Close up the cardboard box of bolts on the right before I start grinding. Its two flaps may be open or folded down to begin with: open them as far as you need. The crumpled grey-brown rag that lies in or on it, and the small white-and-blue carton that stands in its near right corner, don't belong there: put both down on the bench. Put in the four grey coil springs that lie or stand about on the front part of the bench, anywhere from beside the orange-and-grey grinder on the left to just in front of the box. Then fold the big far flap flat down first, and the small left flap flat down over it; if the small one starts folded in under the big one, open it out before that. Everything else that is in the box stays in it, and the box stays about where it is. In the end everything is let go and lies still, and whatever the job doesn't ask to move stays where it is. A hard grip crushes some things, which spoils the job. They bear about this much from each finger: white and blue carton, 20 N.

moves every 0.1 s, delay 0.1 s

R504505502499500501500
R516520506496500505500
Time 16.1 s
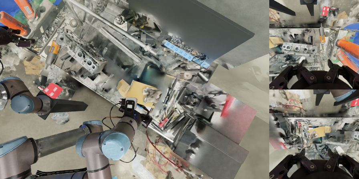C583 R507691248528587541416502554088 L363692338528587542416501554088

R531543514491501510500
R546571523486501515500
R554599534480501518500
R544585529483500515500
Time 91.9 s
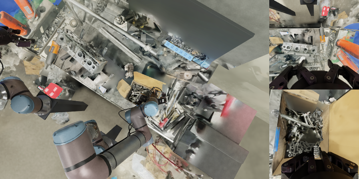C583 R533783268514594531538466586022 L363692338528587542416501554088

hold
hold
hold
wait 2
R501499500500500500521
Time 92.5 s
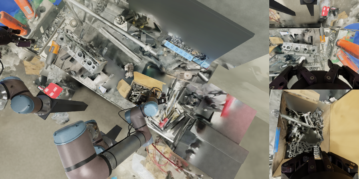C583 R533784268514594531538466586022 L363692338528587542416501554088

R501499500500500500521
R501499500500500500521
R501499500500500500521
R501499501500500500521
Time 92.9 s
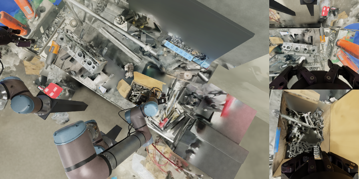C583 R533784268514594531538466586030 L363692338528587542416501554088

hold
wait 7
R500483500
R500465499
R500448500
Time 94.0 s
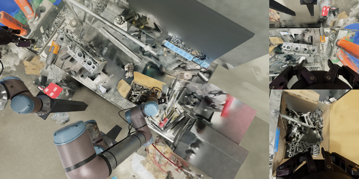C583 R533783268514594531539466586043 L363692338528587542416501554088

R500436500
R500448500
R500463499
R500478499
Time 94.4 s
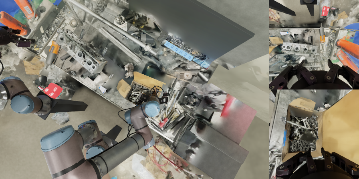C583 R533770268514594531539466586043 L363692338528587542416501554088

R500488499
R500494500
R501497500
R501498500
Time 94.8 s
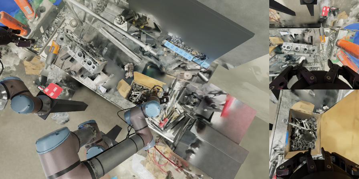C583 R533766268514594531539466586043 L363692338528587542416501554088

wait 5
R499501500
R495501498499497499500
R490500496498492498500
R483500494497486496500
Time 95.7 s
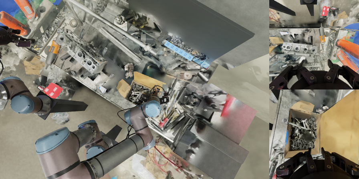C583 R533766268514594531538466586043 L363692338528587542416501554088

R475500491496481494500
R469500489495475492500
R463501487494470491500
R458502484493466490500
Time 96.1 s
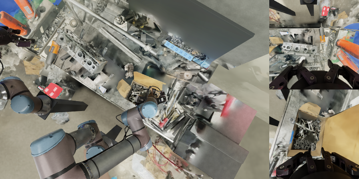C583 R528766266514594530523467591043 L363692338528587542416501554088

R454503482492462489500
R451505480491459489500
R449506479491457488500
R447508478490456488500
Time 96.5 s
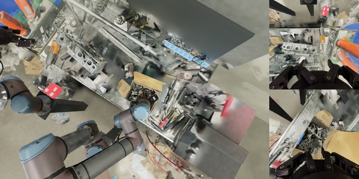C583 R518766262514595529492472596043 L363692338528587542416501554088

R447510477491455488500
R448511477491455488500
R449512477491456489500
R452513478491457489500
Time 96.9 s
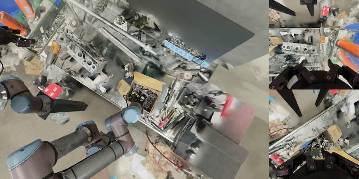C583 R506768257514595527455482587043 L363692338528587542416501554088

R455514479492460490500
R459514480492463491500
R464514482493467493500
R469513484494471494500
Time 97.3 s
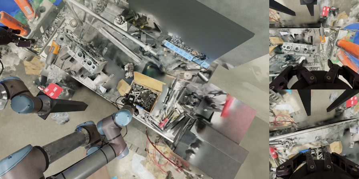C583 R495771252513596525427493568043 L363692338528587542416501554088

R475511487495477495500
R481508490497483497500
R488506494498489498500
R492504496499494499500
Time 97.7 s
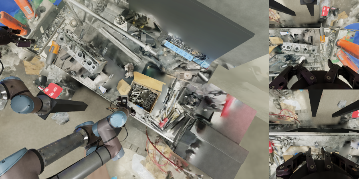C583 R489773249513596523414499551043 L363692338528587542416501554088

R495502498499497500500
R497502499
R498501499
hold
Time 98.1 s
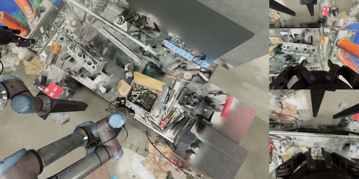C583 R488774248513596523412500548043 L363692338528587542416501554088

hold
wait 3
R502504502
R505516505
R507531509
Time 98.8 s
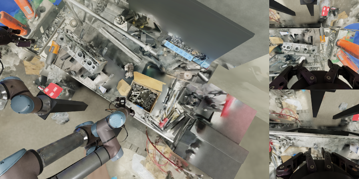C583 R488774248512597523412500548043 L363692338528587542416501554088

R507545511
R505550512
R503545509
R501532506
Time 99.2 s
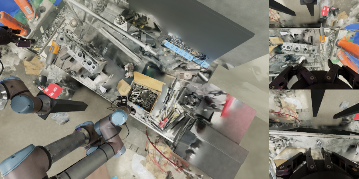C583 R489783251512597523412500548043 L363692338528587542416501554088

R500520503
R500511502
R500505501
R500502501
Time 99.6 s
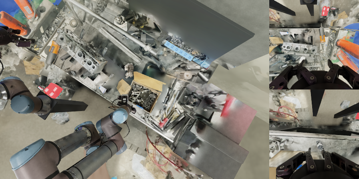C583 R489789252512597523412500548043 L363692338528587542416501554088

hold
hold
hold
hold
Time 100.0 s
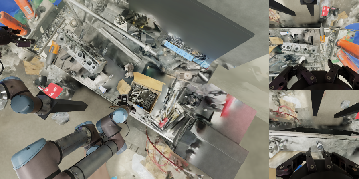C583 R489790252512597523412500548043 L363692338528587542416501554088

R497499499
R494499499
R492500499
R491500499
R492500499
R493500498
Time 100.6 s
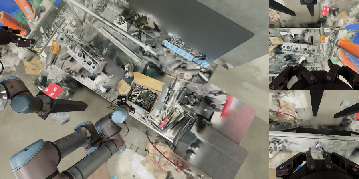C583 R488790252512597523412500548043 L363692338528587542416501554088

R494500497
R495500496
R495500496
R496500496
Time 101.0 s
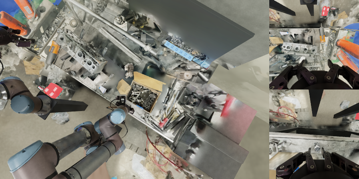C583 R486790251512597523412500548043 L363692338528587542416501554088

R497500496
R497500496
R497500496
R497500496
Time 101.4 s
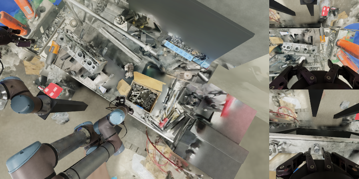C583 R485789250512597523412500548043 L363692338528587542416501554088

R497500496
R498500497
R498500497
R498500497
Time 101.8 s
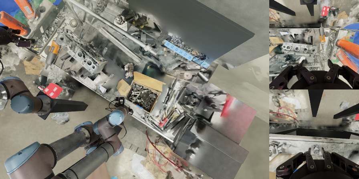C583 R485789249512597523412500548043 L363692338528587542416501554088

R498500497
R497500496
R497500497
R498501497
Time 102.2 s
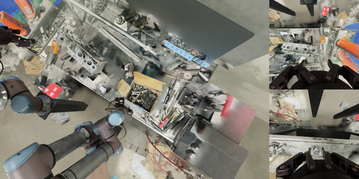C583 R484789249512597523412500548043 L363692338528587542416501554088

R499501498
hold
hold
hold
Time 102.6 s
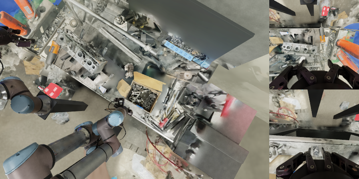C583 R484790248512597523412500548043 L363692338528587542416501554088

hold
R500499500500500500460
R500499500500500500460
R500500500500500500460
hold
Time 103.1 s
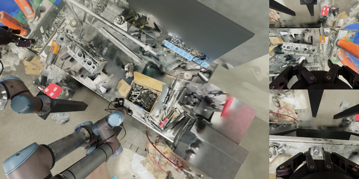C583 R484790248512597523412500548039 L363692338528587542416501554088

R500500500500500500466
R500500500500500500478
R500500500500500500478
R500500500500500500478
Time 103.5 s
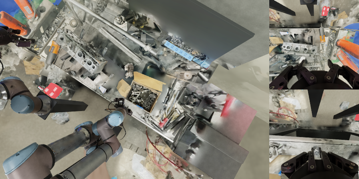C583 R484790248512597523412500548023 L363692338528587542416501554088

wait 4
R499478498
R497456495
R497434493
R495420491
R496435493
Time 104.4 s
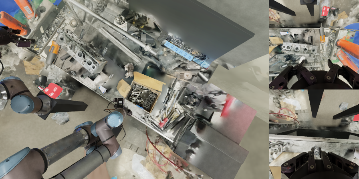C583 R483781247512597523412500548023 L363692338528587542416501554088

R496454494
R497473496
R498486498
R499493499
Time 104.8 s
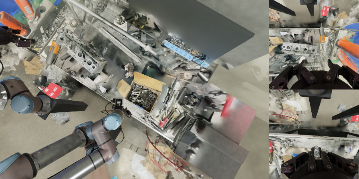C583 R482769246512597523412500548022 L363692338528587542416501554088

R500496500
R501498500
hold
hold
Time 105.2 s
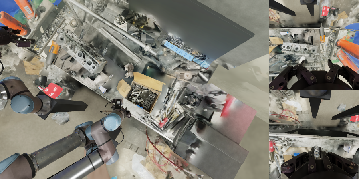C583 R482767245512597523412500548022 L363692338528587542416501554088

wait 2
R500501501
R501501502501503501490
R503501504502507503490
R505500506503513506490
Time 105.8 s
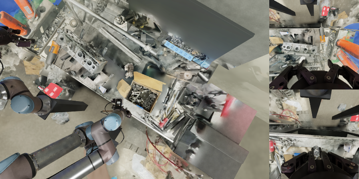C583 R483767246512597523413500549022 L363692338528587542416501554088

R508500508504518509490
R512499510505524512490
R515499511505529514490
R518500513506533517490
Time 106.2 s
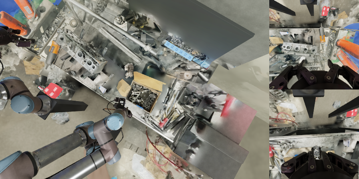C583 R484767247509596525420492560022 L363692338528587542416501554088

R521500514506538519490
R524500515507541521490
R527500516507544523490
R530500517506547525490
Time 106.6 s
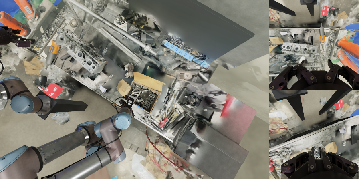C583 R489768251502596528444478580022 L363692338528587542416501554088

R532501517506549527490
R535502517505551529490
R537502516505552530490
R539503515504552531490
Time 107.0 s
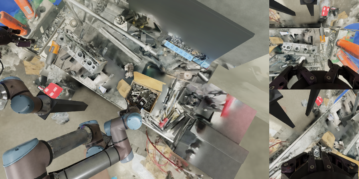C583 R497768255494594534486466593022 L363692338528587542416501554088

R540503513504551531490
R541504512503550531490
R541504510503549531490
R541505509502547531490
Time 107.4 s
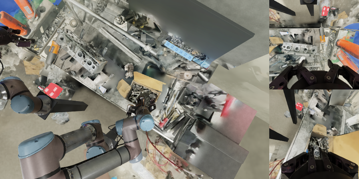C583 R506769258486590541535465587022 L363692338528587542416501554088

R540505508502545530490
R538505506502542529490
R536505505501538527490
R533505503501534525490
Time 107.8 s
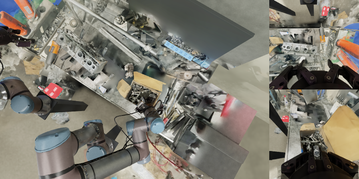C583 R516770260481585549572478566022 L363692338528587542416501554088

R530505502501530523490
R525504501501525520490
R520503501501520516490
R515502500500514511490
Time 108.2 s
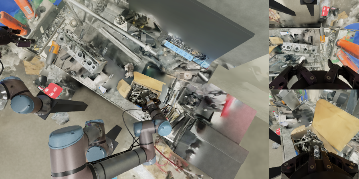C583 R523771261479581555589493545022 L363692338528587542416501554088

R509501500500509507490
R505501500500505504490
R503500500500503502490
hold
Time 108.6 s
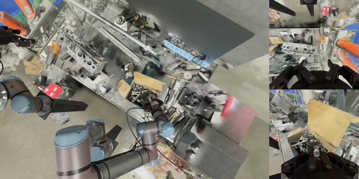C583 R526772261478579557593499536022 L363692338528587542416501554088

hold
hold
hold
hold
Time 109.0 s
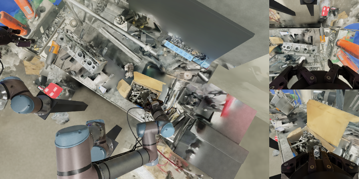C583 R526772261478579557594500535022 L363692338528587542416501554088

hold
R500508500
R500522500
R499529500
R498527500
R498519500
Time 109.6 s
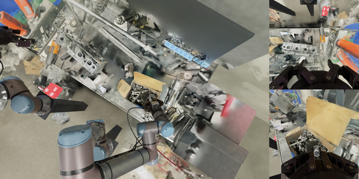C583 R527775261479579557594500535022 L363692338528587542416501554088

R498512500
R498506500
R498504500
R498502500
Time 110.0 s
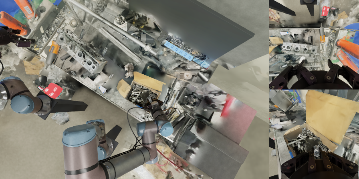C583 R527778261479579557594500535022 L363692338528587542416501554088

R498502500
hold
hold
hold
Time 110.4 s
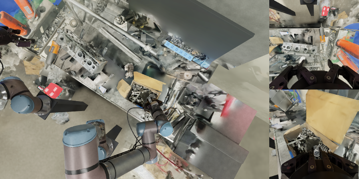C583 R526779261478579557594500535022 L363692338528587542416501554088

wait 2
R500499500500500500521
R500499500500500500521
R501499500500500500521
R501499500500500500521
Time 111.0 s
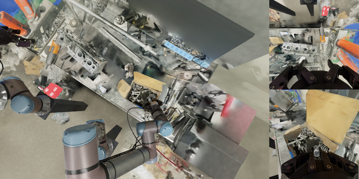C583 R526779261478579557594500535022 L363692338528587542416501554088

R501499500500500500520
hold
hold
hold
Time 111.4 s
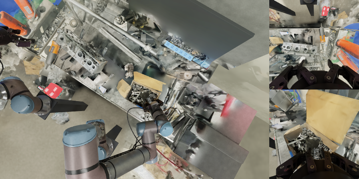C583 R526779261478579557594500535043 L363692338528587542416501554088

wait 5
R498477501
R497453502
R482439510501495496500
R467432517501490491500
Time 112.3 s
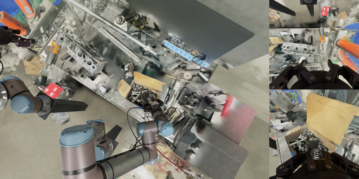C583 R526774261478579557593500536043 L363692338528587542416501554088

R451433526502485487500
R440437531502481484500
R451454525502485487500
R447456527502484486500
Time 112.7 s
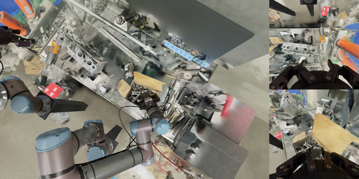C583 R516758267480580556589491545043 L363692338528587542416501554088

R444457528502483486500
R455467522502486489500
R467477516501490492500
R481487509501494495500
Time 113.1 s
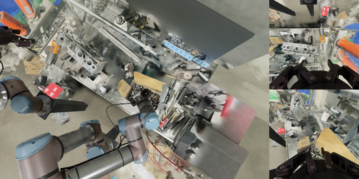C583 R504748273482581555581481556043 L363692338528587542416501554088

R490493505500497497500
R495497502
R498498501
hold
